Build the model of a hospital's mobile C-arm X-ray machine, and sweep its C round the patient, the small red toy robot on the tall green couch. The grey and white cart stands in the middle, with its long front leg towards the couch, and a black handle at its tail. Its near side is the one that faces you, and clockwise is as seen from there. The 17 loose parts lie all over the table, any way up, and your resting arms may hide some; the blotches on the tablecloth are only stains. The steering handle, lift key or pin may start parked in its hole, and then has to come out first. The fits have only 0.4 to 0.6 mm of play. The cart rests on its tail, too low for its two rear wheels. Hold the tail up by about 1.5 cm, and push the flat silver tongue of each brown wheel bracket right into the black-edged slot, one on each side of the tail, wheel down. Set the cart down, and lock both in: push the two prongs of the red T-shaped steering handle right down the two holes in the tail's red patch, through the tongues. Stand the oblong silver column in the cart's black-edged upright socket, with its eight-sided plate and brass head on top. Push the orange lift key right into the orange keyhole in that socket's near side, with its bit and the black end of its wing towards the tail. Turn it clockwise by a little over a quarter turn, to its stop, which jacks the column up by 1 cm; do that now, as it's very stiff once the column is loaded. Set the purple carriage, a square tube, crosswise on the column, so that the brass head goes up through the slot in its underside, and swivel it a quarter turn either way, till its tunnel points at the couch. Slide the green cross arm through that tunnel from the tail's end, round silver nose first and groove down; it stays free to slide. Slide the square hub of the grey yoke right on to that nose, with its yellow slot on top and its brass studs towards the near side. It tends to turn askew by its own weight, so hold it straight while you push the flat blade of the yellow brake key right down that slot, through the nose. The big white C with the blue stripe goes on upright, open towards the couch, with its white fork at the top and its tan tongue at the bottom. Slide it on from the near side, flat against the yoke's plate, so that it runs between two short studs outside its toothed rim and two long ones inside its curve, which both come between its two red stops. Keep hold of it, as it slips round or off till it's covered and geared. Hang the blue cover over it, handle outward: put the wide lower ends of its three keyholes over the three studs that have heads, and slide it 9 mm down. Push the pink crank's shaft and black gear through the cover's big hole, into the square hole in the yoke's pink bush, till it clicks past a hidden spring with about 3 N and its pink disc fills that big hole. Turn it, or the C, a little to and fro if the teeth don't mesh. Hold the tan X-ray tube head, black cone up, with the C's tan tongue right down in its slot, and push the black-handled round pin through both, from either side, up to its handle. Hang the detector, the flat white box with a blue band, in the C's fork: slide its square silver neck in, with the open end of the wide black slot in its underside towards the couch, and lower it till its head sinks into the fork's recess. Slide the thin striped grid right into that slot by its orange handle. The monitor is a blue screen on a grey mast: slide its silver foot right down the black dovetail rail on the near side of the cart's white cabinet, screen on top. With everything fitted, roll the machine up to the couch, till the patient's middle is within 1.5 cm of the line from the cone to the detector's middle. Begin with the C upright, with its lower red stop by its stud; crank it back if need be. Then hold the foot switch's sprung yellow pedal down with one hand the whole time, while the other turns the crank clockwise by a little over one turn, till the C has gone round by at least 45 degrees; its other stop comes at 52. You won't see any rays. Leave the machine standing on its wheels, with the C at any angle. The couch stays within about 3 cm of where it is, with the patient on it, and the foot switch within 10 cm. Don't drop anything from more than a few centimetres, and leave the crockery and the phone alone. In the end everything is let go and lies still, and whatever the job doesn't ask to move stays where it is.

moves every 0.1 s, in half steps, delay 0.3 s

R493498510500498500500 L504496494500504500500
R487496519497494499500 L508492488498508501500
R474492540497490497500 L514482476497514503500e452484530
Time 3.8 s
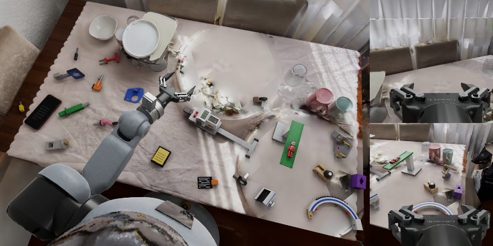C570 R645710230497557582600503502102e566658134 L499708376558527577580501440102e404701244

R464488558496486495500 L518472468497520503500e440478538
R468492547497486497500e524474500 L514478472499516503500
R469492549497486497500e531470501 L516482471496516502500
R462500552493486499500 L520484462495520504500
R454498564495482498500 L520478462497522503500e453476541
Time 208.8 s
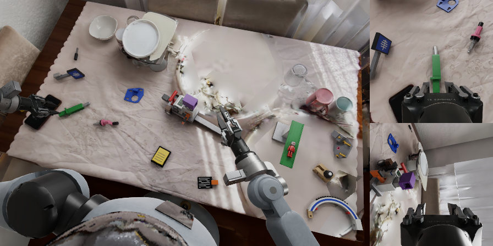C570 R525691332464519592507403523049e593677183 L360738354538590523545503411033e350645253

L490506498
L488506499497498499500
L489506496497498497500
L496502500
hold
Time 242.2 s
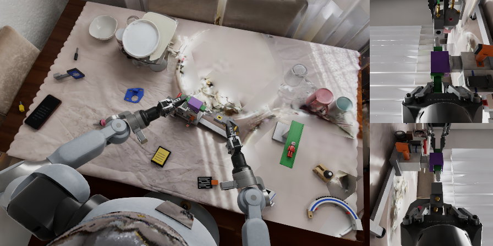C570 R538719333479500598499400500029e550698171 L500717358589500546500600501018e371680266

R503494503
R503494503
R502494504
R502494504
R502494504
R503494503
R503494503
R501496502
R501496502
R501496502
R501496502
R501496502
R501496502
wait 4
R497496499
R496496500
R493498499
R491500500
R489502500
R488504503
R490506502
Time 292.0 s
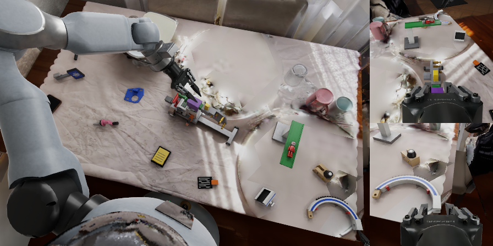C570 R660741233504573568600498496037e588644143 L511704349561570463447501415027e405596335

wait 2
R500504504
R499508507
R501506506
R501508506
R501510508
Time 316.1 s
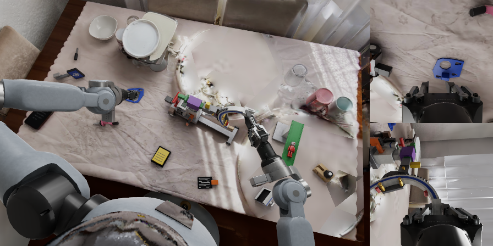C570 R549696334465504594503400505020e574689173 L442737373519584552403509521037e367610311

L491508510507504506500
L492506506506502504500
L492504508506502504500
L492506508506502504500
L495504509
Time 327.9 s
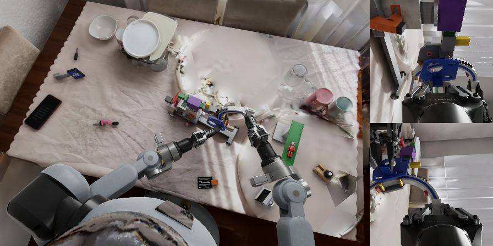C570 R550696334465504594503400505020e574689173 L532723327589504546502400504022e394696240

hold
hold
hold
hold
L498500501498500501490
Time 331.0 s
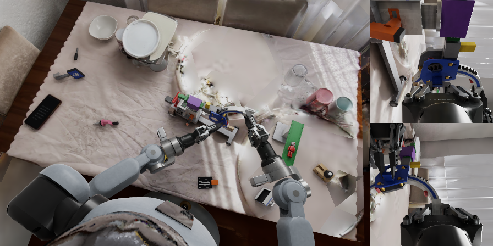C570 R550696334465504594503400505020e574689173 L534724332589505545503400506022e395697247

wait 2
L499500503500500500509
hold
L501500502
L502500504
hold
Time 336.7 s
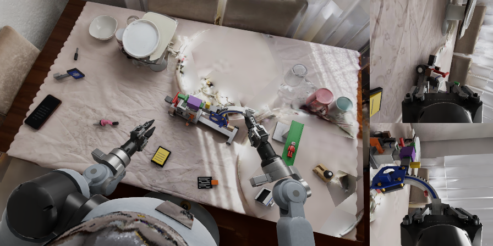C570 R550696334465504594503400505020e574689173 L465724333549540577500411546037e373661208

L456502504493488503500e486480502
L444508503488484503500
L427510504487480506500
L458502504493488503500
L458504504493488503500
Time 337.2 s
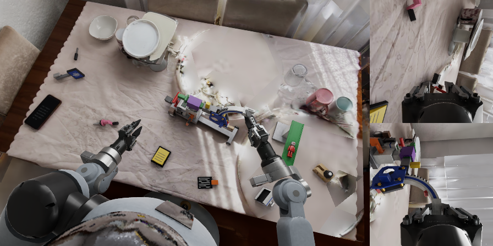C570 R550696334465504594503400505020e574689173 L451726334536550579495417555033e372656206

L443512504488482503500e490486502
L428514506486480504500e487486506
L460506503493490503500
L458510504493490503500
L444522503488484503500
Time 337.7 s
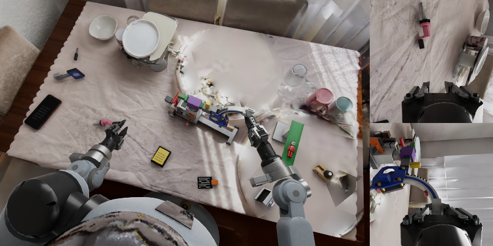C570 R550696334465504594503400505020e574689173 L434730335520560577488423563033e372653203

L434522505487482506500
L458516504493488503500e493502510
L467512504495490502500
L466516502492492501500
L469514503495492502500
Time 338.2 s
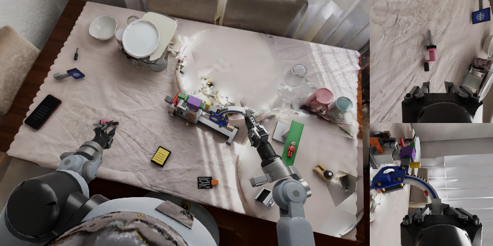C570 R550696334465504594503400505020e574689173 L421734336509567574482428567033e372653204

L474512505496492502500
L483512501496494502500
L483508501
L491504500498498501500
L491506500
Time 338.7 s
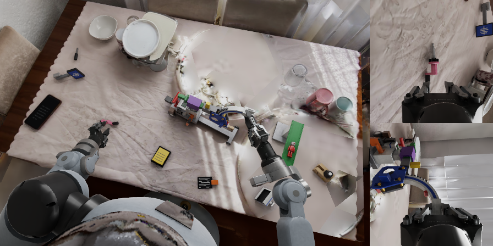C570 R550696334465504594503400505020e574689173 L414737336503571571478431569033e371654205

L489506500496498500500
L487506501496496502500
L488504503e511514495
L496506500e510510493
L496502502
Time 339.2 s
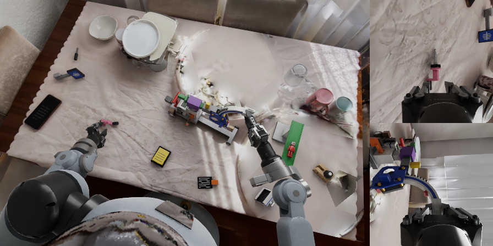C570 R550696334465504594503400505020e574689173 L411738337500572569477433570033e371655206

hold
hold
hold
hold
L502506504
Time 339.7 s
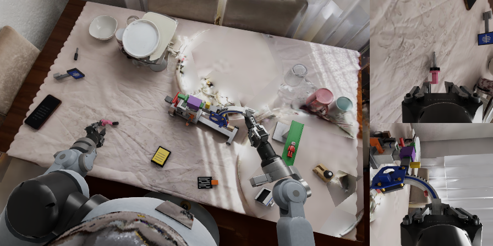C570 R550696334465504594503400505020e574689173 L410739337500572569477433570033e372656205

L501510506
L500510504
L500510504
L502512505
L501512508499500498500
L500512509
L500512509
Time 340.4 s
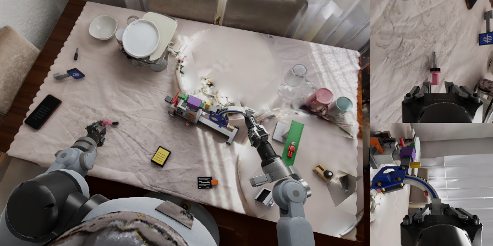C570 R550696334465504594503400505020e574689173 L410741338500572569477433570033e372658207

L501512506
L501512506e510514502
L501512508e510516502
L500512509
L500512509
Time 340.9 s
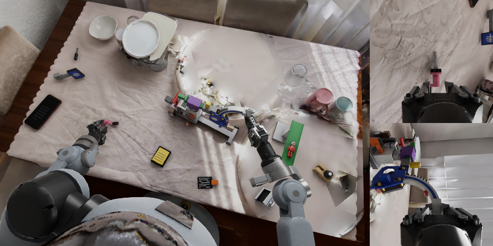C570 R550696334465504594503400505020e574689173 L411744340501572569477433571033e372661209

L500510504
L502510505
L501512508
L500512509
L501512506
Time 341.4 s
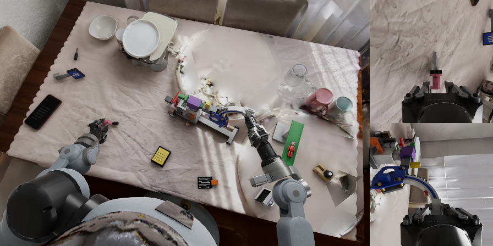C570 R550696334465504594503400505020e574689173 L410746343501572569476433570033e373664210

L502510505
L502508505
L501506502
L500504500
L501502497500500500467
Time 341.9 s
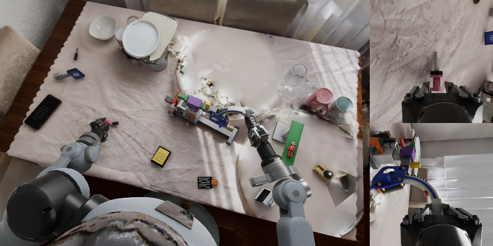C570 R550696334465504594503400505020e574689173 L410748345501572569476433570033e374666212

L502502499500500500467
L502500499500500500478
L500500500500500500485
L500500500500500500485
L502500499500500500485
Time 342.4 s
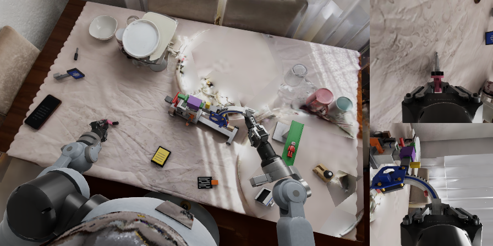C570 R550696334465504594503400505020e574689173 L410749345501572569476433570016e373666212

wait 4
L500494500
L500486500
L506468499500504500490
L514456496500508500490
L532446494505518502490e491474489
L552446490505526502490e488470488
L561456484505530502490
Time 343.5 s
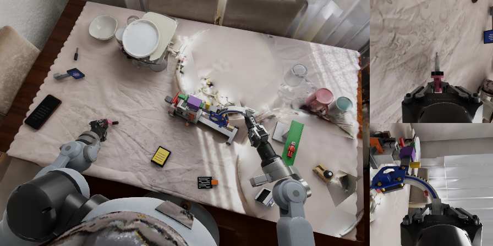C570 R550696334465504594503400505020e574689173 L411744344502573569478433571016e372663212

L564460487506532504490
L547476488503524503490
L553478487503526503490
L563478483506532504490
L551482486505526502490
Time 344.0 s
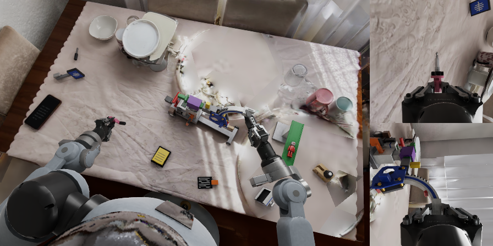C570 R550696334465504594503400505020e574689173 L424734342516570570496430571016e368657212

L550486484503524503490
L561484484503532503490e484492523
L551486486503526501490e489496516
L545488489505524502490
L563486485506532504490
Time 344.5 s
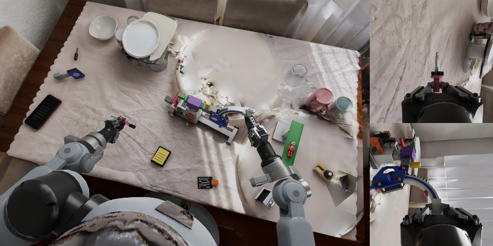C570 R550696334465504594503400505020e574689173 L440730338533568565518427567016e362652217

L549490487503524503490
L549490487503524503490
L563490483505532502490
L550490489504524500490
L547492488503524503490
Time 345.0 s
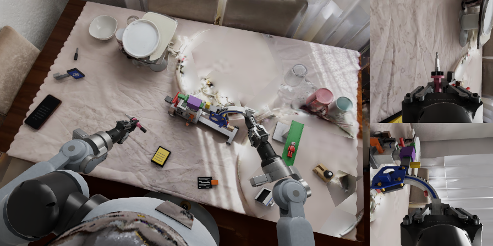C570 R550696334465504594503400505020e574689173 L452727335545567559534426558016e358651225

L563492483504532505490
L547492488505524502490e496512535
L549494487505524502490e498516536
L562496481503532503490
L546494490503524503490
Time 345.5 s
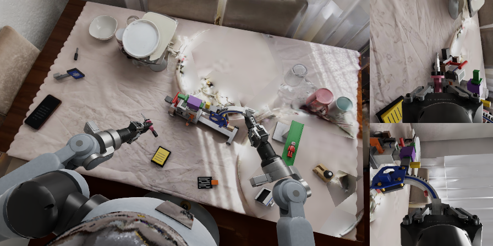C570 R550696334465504594503400505020e574689173 L466725331557565550548424545016e355652237

L543498489503522503490
L560500482503532503490
L545498489503524503490
L543502489503522503490
L560502482506532504490
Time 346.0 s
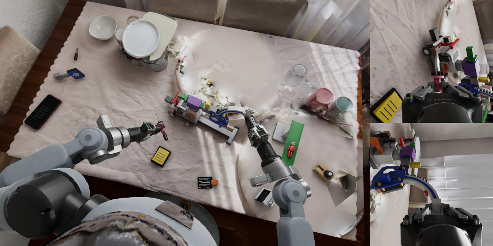C570 R550696334465504594503400505020e574689173 L478724328565565538558424531016e354654248

L543500489505524502490
L543502489503524503490e518524549
L560506482504532505490
L545500493505522502490
L542506490503522503490
